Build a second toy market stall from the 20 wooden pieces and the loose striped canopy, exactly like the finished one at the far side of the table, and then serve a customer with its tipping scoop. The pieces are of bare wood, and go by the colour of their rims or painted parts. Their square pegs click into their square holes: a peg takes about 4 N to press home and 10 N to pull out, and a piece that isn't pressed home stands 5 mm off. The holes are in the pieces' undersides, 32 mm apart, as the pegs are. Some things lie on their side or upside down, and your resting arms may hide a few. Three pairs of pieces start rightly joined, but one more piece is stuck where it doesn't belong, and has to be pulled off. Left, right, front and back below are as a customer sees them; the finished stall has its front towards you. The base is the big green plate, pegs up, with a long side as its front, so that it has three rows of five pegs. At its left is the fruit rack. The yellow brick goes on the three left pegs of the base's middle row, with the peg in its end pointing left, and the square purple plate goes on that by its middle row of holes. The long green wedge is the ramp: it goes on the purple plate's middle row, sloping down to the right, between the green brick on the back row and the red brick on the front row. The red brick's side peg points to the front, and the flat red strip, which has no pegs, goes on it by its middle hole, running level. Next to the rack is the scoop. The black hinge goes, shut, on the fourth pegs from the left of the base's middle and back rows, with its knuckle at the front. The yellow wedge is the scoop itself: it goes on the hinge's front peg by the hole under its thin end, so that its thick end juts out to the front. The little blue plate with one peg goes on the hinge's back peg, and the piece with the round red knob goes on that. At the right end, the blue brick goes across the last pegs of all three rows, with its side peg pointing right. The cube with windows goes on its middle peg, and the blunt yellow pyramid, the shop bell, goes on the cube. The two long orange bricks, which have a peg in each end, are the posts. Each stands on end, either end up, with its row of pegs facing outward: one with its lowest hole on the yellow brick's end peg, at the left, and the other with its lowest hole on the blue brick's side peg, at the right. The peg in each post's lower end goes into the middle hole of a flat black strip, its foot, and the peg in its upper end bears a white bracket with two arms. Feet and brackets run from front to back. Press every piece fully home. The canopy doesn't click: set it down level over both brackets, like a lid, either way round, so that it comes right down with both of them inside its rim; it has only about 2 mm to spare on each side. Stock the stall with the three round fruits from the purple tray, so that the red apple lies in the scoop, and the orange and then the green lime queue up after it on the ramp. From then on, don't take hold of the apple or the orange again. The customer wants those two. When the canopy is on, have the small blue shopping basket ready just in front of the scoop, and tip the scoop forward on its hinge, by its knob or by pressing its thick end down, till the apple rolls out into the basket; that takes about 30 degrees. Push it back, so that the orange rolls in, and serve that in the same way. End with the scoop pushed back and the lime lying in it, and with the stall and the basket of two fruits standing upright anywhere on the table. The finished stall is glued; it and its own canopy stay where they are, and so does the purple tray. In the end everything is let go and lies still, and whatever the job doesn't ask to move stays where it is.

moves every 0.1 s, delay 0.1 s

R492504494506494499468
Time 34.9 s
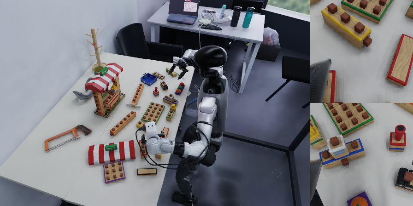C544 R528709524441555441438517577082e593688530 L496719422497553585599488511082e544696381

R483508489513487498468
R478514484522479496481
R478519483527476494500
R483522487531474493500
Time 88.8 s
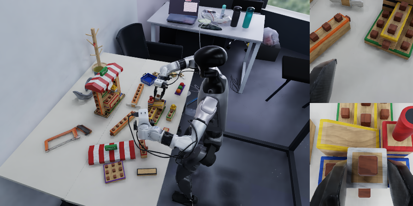C544 R503724488475572435407501537031e558681528 L484714439492551586600501508071e532693386

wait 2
R500501498
R500503497500501500490
R501502497
R502502498
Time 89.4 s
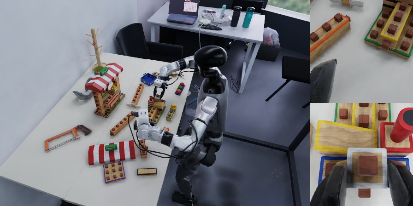C544 R502724488474572435407500537031e558682528 L484714439492551586600501508071e532693386

R502502499
R502502500
R502502500
hold
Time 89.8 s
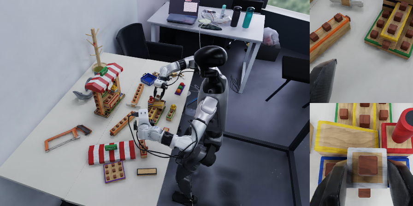C544 R502724488474572435407500537031e558682528 L484714439492551586600501508071e532693386

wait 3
R500501500
R500502500
R500503500
R500503500
R500504499
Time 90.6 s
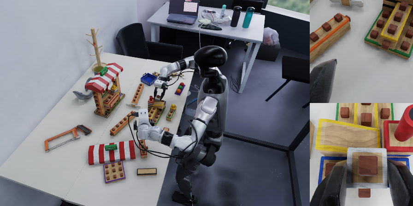C544 R503725488474572435407501538031e558682528 L484714439492551586600501508071e532693386

R500505500
R502511502501501498490
R505516505502501496490
R506520507503502494490
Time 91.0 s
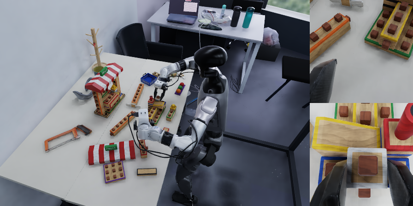C544 R503726488474571435408501538031e558683528 L484714439492551586600501508071e532693386

R509525510505503492490
R510526510505503492490
R510526510505503492490
R509523510505503492490
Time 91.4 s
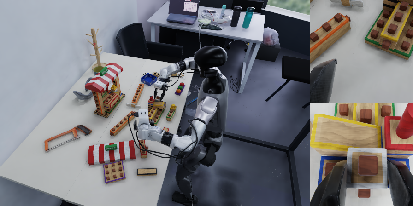C544 R503727488474572435407501538031e558683528 L484714439492551586600501508071e532693386

R509520509504503493490
R509520510504504493490
R509520510504504493490
R509520509504504493490
R509520509504504493490
R509520510504504493490
R509520510504504493490
R504507503501502497490
R499495496499499501490
R500497497499499501519
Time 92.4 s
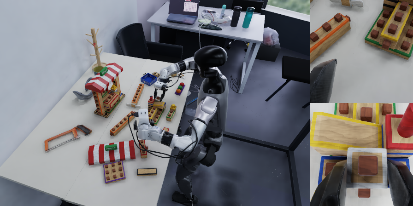C544 R503728488475572435407501537031e558683528 L484714439492551586600501508071e532693386

R500499498499500500519
R500499498499500500513
hold
hold
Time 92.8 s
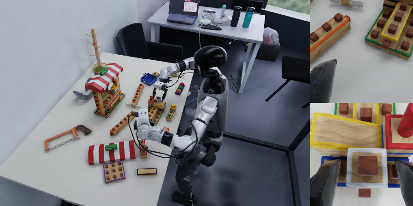C544 R503727488475572435407501538049e558683528 L484714439492551586600501508071e532693386

hold
R502491504 L517501512502508495479
R504481508 L534502525504516490479
R515464497497494500500 L556500539506525488488
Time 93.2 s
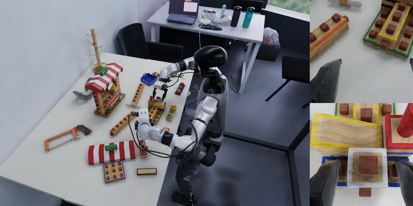C544 R503726488475572435408502538049e559683528 L486715441497550586600499505056e532693386

R524452482493488500500 L567497544507529488500
R541456468485484503500 L572502546506529493500
R552465463480484505500 L571509545504527498500
R550501478481496508500 L556530541500518506500
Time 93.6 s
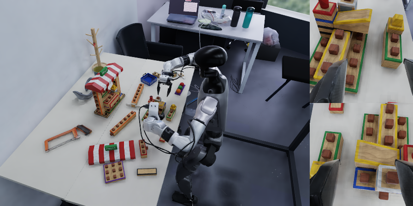C544 R513713483482564425404504527049e564678531 L508715456530542586595488472050e531697389

R539530492486508510500 L542549536496510512500
R523540501492513508500 L525551528496504512500
R511533501498511507500e523516497 L516544522497502510500
R504519501501506504500e511512498 L508527512498501505500
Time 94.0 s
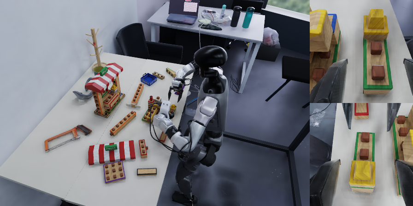C544 R527723480472550418406503534049e579680533 L521728467535548581592498462050e533704394

R501509501501503502500 L506514505
L504504501
R502501499 L504501502
R502502500 L504501502
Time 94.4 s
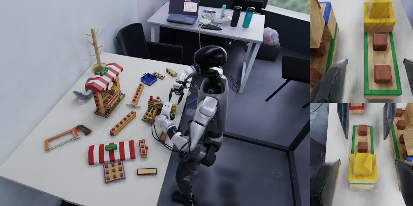C544 R527726481467550420408500538049e582683533 L521733469533550580592500462050e534706395

R503502500 L504501502
R502502500 L503500501
R502502500 L502500501
L502499501
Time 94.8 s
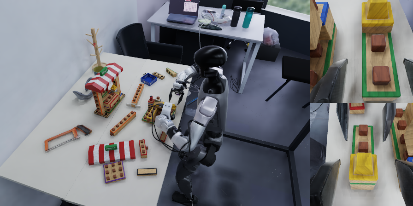C544 R527726481467550420408500538049e582683533 L522734469534550580592500461050e534706395

hold
hold
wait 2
R498507496 L502508505
R496515491 L504515509
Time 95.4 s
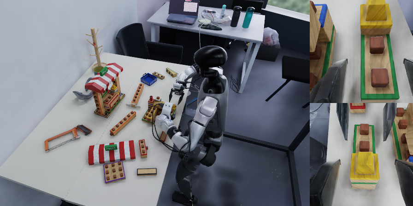C544 R527726480467550420407501538049e582684532 L523733470534550580592500461050e534707396

R495518490 L504519511
R495517492 L503517509
R496513495 L502512506
R497509496 L501508504
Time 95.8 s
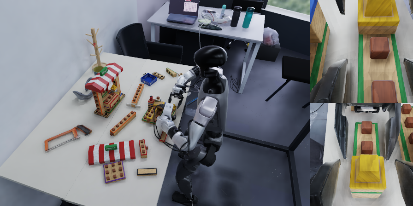C544 R526731477467549419407501538049e580688531 L524739473534550580592500461050e535709399

R498505499 L500504502
R499502500 L499502501
hold
hold
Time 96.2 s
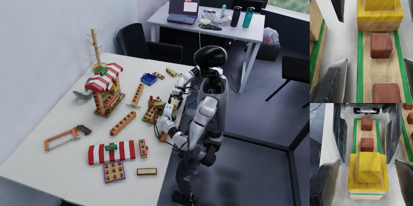C544 R526733476467550420408501538049e579690531 L524740474534550580592500461050e535710399

R499499499500500500471 L500500501500500500470
R499500499500500500471 L500500501500500500470
R499500499500500500483 L500500501500500500482
R500500499500500500489 L500500501500500500489
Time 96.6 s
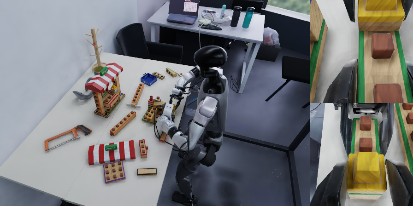C544 R525733476467550420408501538031e579690531 L524740474534550580592500461031e535710400

R500500499500500500489 L500500501500500500489
R500500499500500500489 L500500501500500500489
L499511493495498499490
R500500500 L498522485490497498490
R498492496498499502490 L498525483488496497490
R496485492496498505490 L498528481487496497490
R496479490494497506490 L497526482488496497490
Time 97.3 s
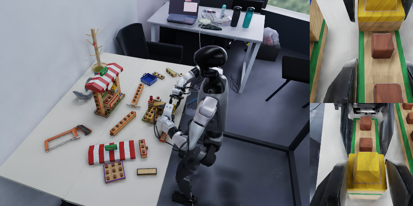C544 R525733476467551420408501538031e579690531 L524740474534550580592500461031e535710400

R495473488493497508490 L497525482488496497490
R495470489493497508490 L497525482488495497490
R495468490493497508490 L497525482488495497490
R497479494496498504490 L498525483488495497490
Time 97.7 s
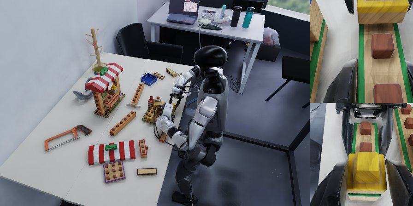C544 R525729475467547418407498537031e579689531 L524740474535550579592500460031e535710400

R502501506503502496490 L498525483488495497490
R504507510505503494490 L499510492495498499490
R503505507503502495490 L501495502502500500490
R502502504501501497490 L501496502
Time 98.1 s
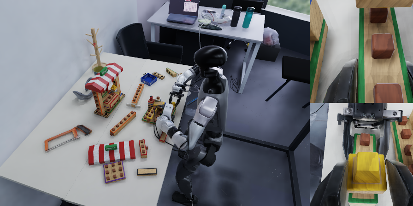C544 R525727476467549419407499537031e579687532 L524740474534550579592500460031e535710400

R501500502 L502498501
R500500502
hold
hold
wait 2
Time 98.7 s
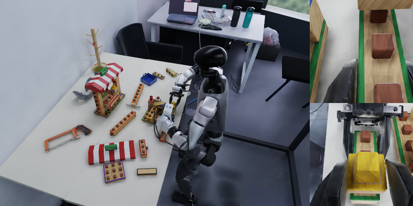C544 R525728476467550420407501538031e579687532 L524740474534550580592500461031e535710400

hold
hold
hold
L499500499500500500519
L499500499500500500519
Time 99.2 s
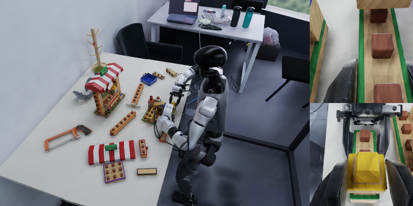C544 R525728476467550420408501538031e579687532 L524741474534550580592500461033e535710400

L499500499500500500514
hold
hold
hold
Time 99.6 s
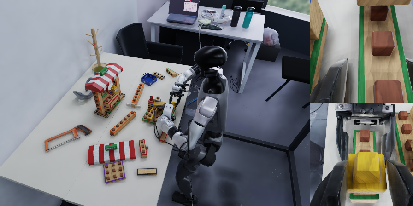C544 R525728476467550420408501538031e579687532 L524741474534550579592500461049e535710399

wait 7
L498492495
L496484490
L493467483501494498500
L492455479502488495500
R497488501 L488443472503481493476
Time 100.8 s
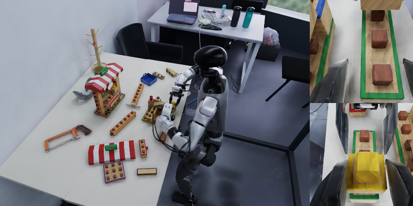C544 R525728476467550420408501538031e579686532 L522734469531551580594498465049e535706395

R494476503499500499490 L483435470504476492476
R479461508498498498490 L479435466503473492486
R465454513495497497490 L476438465503471492500
R449466522497500499490 L469445460502468492500
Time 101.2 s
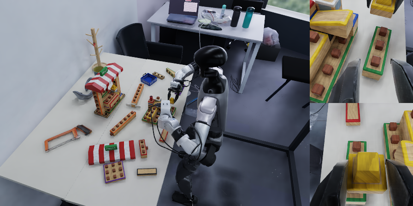C544 R521718478469549419407501536031e576683532 L516715457511547588599489493026e540697383

R442481528499502500490 L464449456502466492500
R456505523501503501490 L456459450501463492500
R473522518503503501490 L450467445500460491500
R490520510 L445482442498459491500
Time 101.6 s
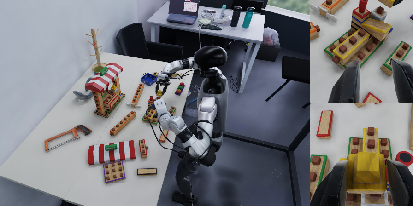C544 R504713485468547418407502537031e564684530 L503699442479547586592480533026e544690378

R495508504 L444493440496459492500
R498501502 L444508441495460493500
R498499500 L444517442494462494500
R498499499 L446528443493464495500e494497502
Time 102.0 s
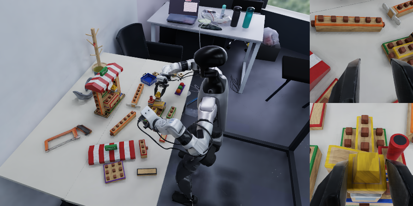C544 R503717487467548419407501538031e563687529 L484697423446553566565476572026e543687378

R498499499 L447536443491465496500e492500503
R498498499 L450541443490465498500
R498498500 L452543444489466500500
L458549442488467501500
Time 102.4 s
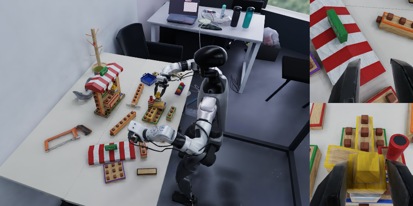C544 R502717487468548419407500537031e563687529 L466708406428559536530481593026e540689380

L461550440486466502500
L473545440486466506500
L482538442486466510500
L491523455489475510500
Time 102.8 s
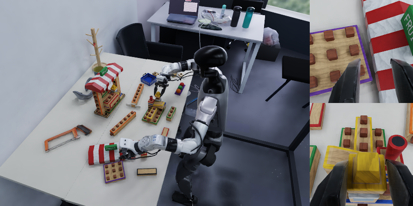C544 R502717487467548419407500537031e563687529 L454725389419558499493492599026e536697385

L495511469492483508500
L497501483494492505500
L498499492496497502500
L499497495497499501500
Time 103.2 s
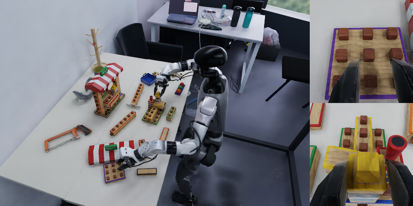C544 R502717487467548419407500537031e563687529 L452730380416551480475497597026e537702389

L500498497
L500498497
L500498497
L500498498
L500499499
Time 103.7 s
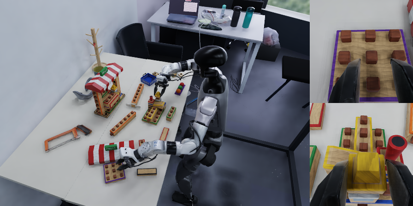C544 R502717487467548419407500537031e563687529 L452730379416550478474499597026e536702389

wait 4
R501502500
R502504500500501499490
R502503500
R501502500
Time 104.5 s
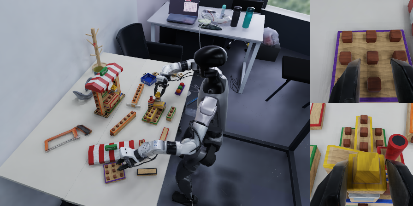C544 R502717487467548419407500538031e563687529 L452730379416550478474499597026e536702389

R501502500
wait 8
R500501500501500500490
R500502501502501499490
R501503500
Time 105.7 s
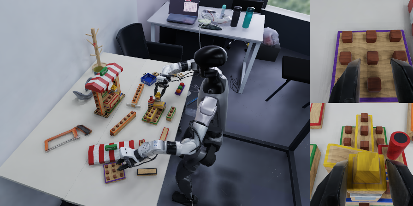C544 R503718487467549419408501538031e563687529 L452730379416550478474500597026e536702389

R501503500
R500504500
R500505500
R501509502
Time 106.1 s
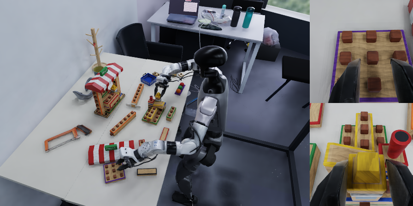C544 R503718487467550420408501539031e563687529 L452730379416550478474500597026e536702389

R502513503502501497490
R503515503502501496490
R503516504503501495490
R503516504503501495490
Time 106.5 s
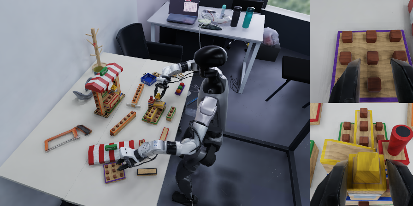C544 R503721487466550420408501539031e563688529 L452730379416550478474500597026e536702389

R504515504503501495490
R504514504502501495490
R504513503502501495490
R504512503502501495490
